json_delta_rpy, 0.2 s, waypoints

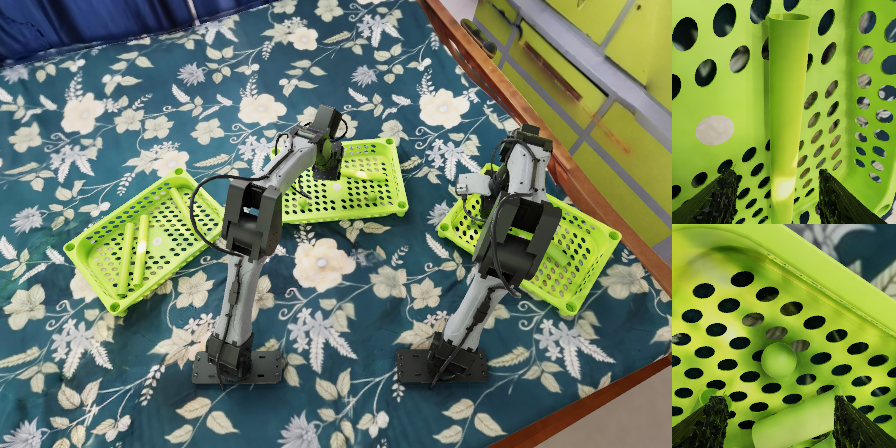R 364 -372 98, 7 4 -100, 98 -17 6, 52. L 512 5 71, 36 -24 -90, 90 -15 40, 43. Camera -154 -15 966, 48 2 -88, 0 -100 -2

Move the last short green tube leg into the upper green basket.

{"right": {"position": {"x": -2.7, "y": -4.7, "z": 0.0}, "rotation": {"roll": -1.5, "pitch": 0.4, "yaw": 0.0}, "grip": 0.57}, "left": {"position": {"x": 1.3, "y": -5.1, "z": 4.3}, "rotation": {"roll": -1.2, "pitch": -0.3, "yaw": -0.2}, "grip": 0.46}}
